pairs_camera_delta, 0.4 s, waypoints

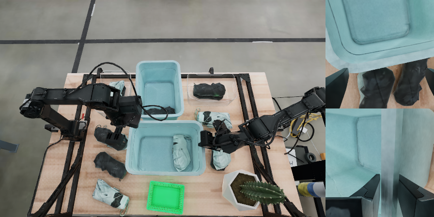R 166 156 762, -67 28 68, 74 29 61, 16. L -147 94 743, 18 59 79, -19 80 -56, 80. Camera 934, -1 -41 -91

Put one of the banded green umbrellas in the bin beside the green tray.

R: rotation rx=+0.1 ry=-0.1 rz=+0.0 grip=-16 | L: position x=-61 y=+148 z=-11 rotation rx=+5.9 ry=+6.6 rz=+7.6 grip=+1
